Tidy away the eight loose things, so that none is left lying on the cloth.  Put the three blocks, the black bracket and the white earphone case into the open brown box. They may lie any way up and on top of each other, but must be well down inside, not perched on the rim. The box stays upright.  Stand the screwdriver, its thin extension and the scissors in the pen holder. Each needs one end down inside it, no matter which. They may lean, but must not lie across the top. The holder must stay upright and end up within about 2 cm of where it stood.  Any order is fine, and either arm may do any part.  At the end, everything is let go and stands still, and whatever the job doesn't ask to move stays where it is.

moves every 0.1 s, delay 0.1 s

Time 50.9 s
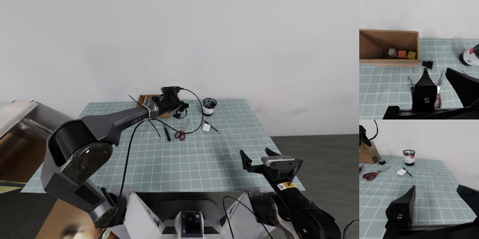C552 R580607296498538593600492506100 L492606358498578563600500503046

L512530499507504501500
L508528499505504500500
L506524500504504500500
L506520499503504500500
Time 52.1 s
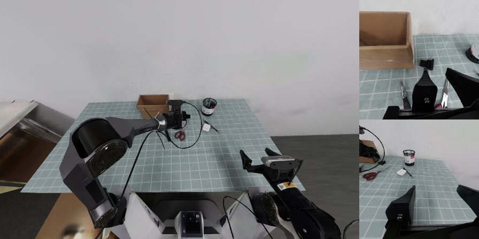C552 R580607296498538593600492506100 L495622359500570572600501499046

L501507497
L500505497
L500504497
L500504497
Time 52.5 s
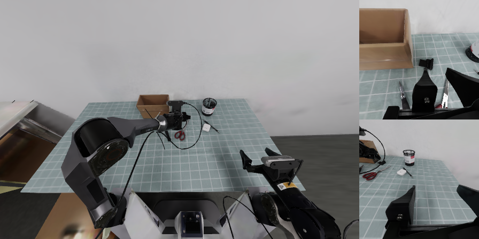C552 R580607296498538593600492506100 L496623359501570572600501497046

L500504497
L499504498
L499504498
L500504497
L500504497
L500504497
L499504498
L499504498
L499504497
L500504497
L500504497
L500504498
L500504498
L500504498
L500504498
L500504498
L500503498
L499502498
L500501499
L500501499
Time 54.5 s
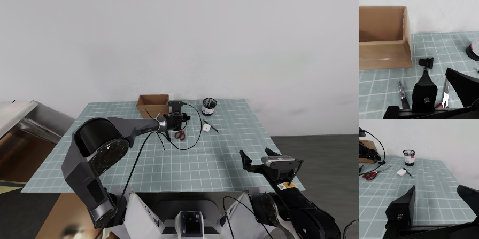C552 R580607296498538593600492506100 L496624358502570571600501497046

hold
hold
L500507506
L500514512
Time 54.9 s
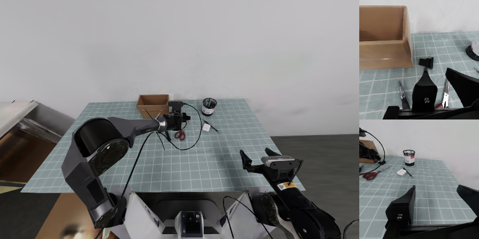C552 R580607296498538593600492506100 L496624358502570571600501497046

L501518516
L502514518
L503509517
L503504513
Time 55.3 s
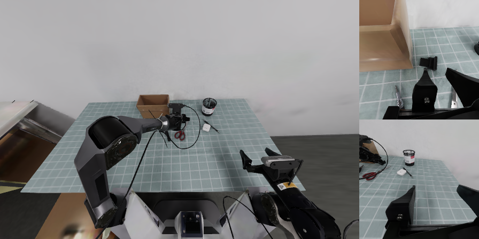C552 R580607296498538593600492506100 L496632362502571570600502496046

L503502511
L503501510
L504501510
L503500510
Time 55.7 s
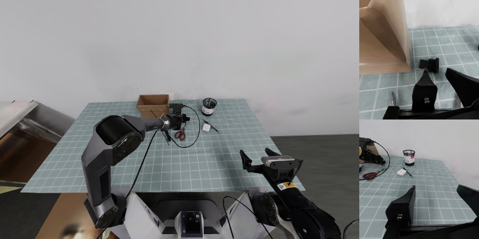C552 R580607296498538593600492506100 L496634364502571570600502496046

L503500510
L503500511
L503499509
L502497507502500499491
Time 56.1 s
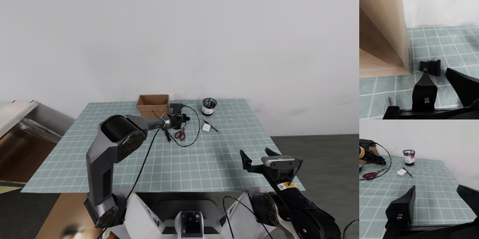C552 R580607296498538593600492506100 L496636366502571570600502496046

L502496505502500499491
L502495504502500499495
L502496503
L502496503
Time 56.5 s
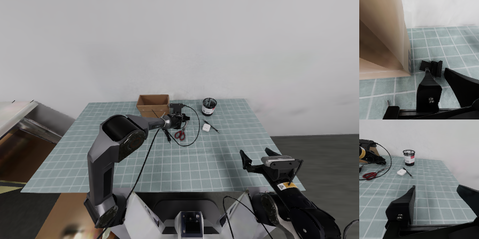C552 R580607296498538593600492506100 L496636367502570571600501496038

L502496503
L502497502501500499491
L502497502501500499491
L502497503501500499495
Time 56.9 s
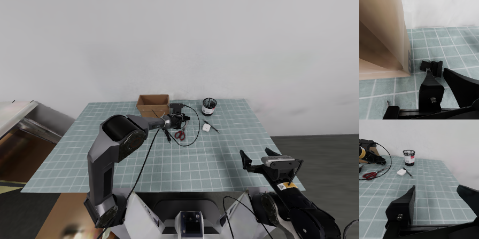C552 R580607296498538593600492506100 L496636367502570571600501496029

L501497502
L501497502
L501497502
L501497502500500500471
L501497502500500500471
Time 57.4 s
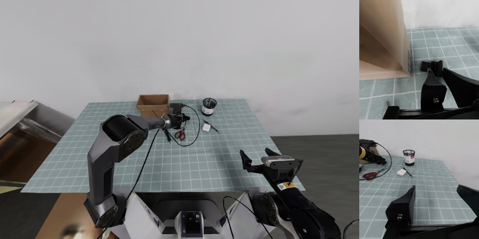C552 R580607296498538593600492506100 L497636367503570571600501495027

L501497502500500500475
L501496502501500499475
L501497502501499499475
L501497502
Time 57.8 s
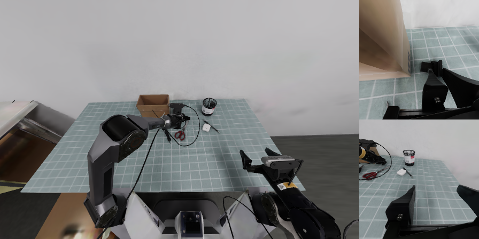C552 R580607296498538593600492506100 L497636367503570571600501495026

L501497502
L501497502
L500497502
L500497502
L500497502
L500497502
L500497502
L500497502
L500497502
L500498501
hold
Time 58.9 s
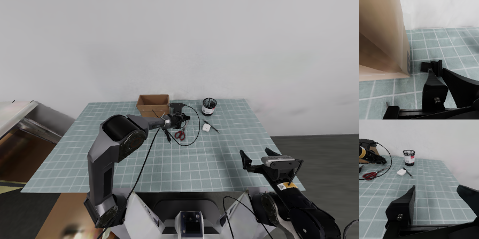C552 R580607296498538593600492506100 L497636368503570571600501495026

hold
hold
hold
hold
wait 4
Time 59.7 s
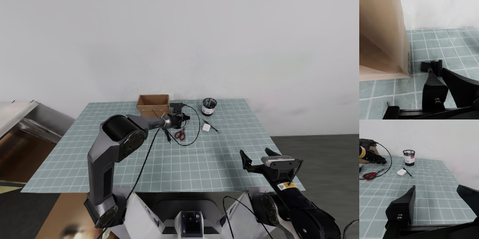C552 R580607296498538593600492506100 L497636368502570572600501496026

L499493498
L499486496
L499473492
L499463488
L503454483499502501490
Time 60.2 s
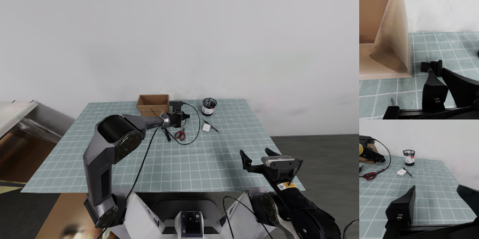C552 R580607296498538593600492506100 L496629367502569572600500498026

L508450479497502501490
L506445478494502501490
L503439480494501500490
L494437484493501499490
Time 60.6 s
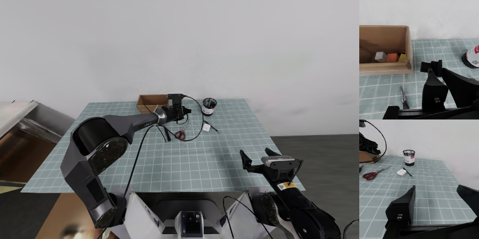C552 R580607296498538593600492506100 L496614362501572569600500499026

L486438487492501498490
L474445497491501496490
L463452506490501495490
L463467517490502493490
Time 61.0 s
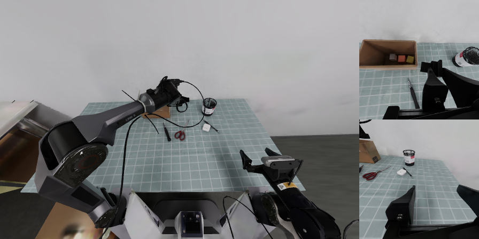C552 R580607296498538593600492506100 L489592360503579561600496501026

L468479521490503493490
L476488520492503494490
L482500519492504495490
L486506517493504496490
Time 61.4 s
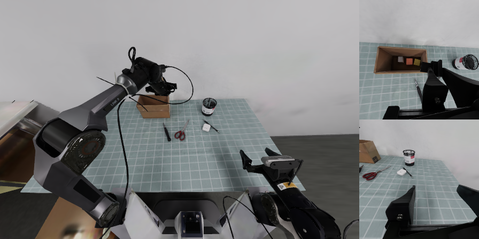C552 R580607296498538593600492506100 L479586366509584553599489502026

L491508515494504496490
L493507513496503496490
L496504509498502498490
L497504507498502498490
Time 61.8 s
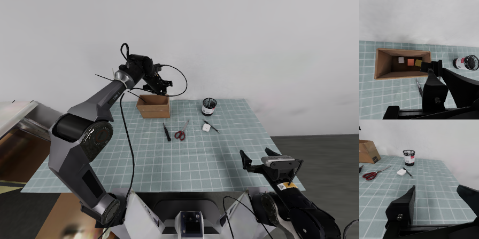C552 R580607296498538593600492506100 L475589371514588546599484501026

L498504507
L498505507499502498490
L497506507499502499490
L497506507499502499490
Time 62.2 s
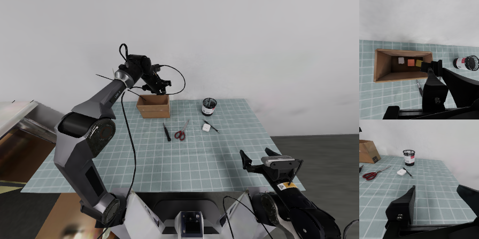C552 R580607296498538593600492506100 L474590372516588544598482501025

L498505506499502499490
L499503505
L501501503
L501500503
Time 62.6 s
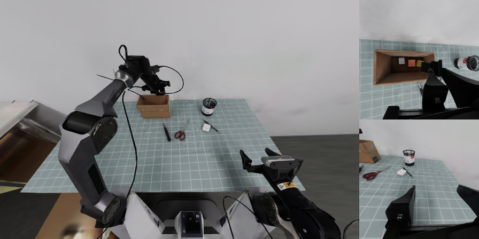C552 R580607296498538593600492506100 L473592374517589542598481500025

L501499502
L501499502
L501499502
L501499502
L501499502
L501499502
L501499502
L501499502
L501499502
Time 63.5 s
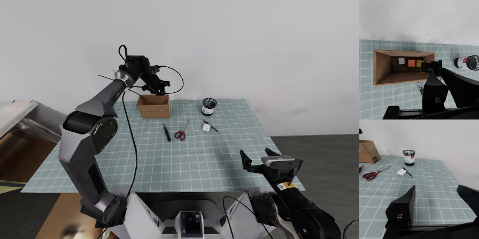C552 R580607296498538593600492506100 L473592374517589541598481499025

L501499502
L501500502
L501499502
hold
hold
